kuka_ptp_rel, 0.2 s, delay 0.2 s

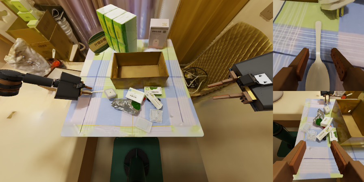R joints 97 42 96 115 6 44 -113, 449 -264 262, 0 76 -64, 100 0 0, 35. L joints -86 41 91 -123 -10 -20 -55, 554 304 41, 10 -63 -77, -99 -16 0, 31. Base. Head 0 66. Camera 346 -1 494, 41 0 -91, 0 -100 0

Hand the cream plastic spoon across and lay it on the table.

R: GRIP(34.0)
L: PTP_REL {A1 0.53, A2 0.18, A3 -0.56, A4 0.12, A5 -0.24, A6 0.15, A7 0.01}
L: GRIP(30.1)
